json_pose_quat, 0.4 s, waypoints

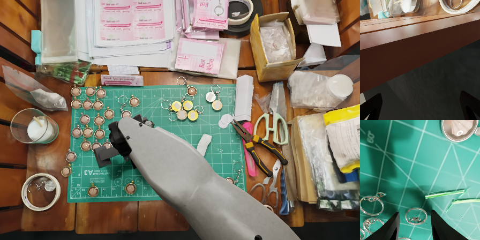R 532 -156 14, 1 0 -100, 94 33 1, 35. L 365 232 146, 79 -3 -62, -62 2 -79, 89. Camera 442 -233 744, 21 -2 -98, -2 -100 2
{"right": {"position": [0.532, -0.156, 0.014], "rotation": [0.003, 0.577, 0.817, 0.003], "gripper": 0.035}, "left": {"position": [0.365, 0.232, 0.146], "rotation": [0.303, -0.625, 0.646, -0.317], "gripper": 0.089}}

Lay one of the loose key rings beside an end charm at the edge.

{"right": {"position": [0.531, -0.156, 0.013], "rotation": [0.004, 0.575, 0.818, 0.004], "gripper": 0.034}}
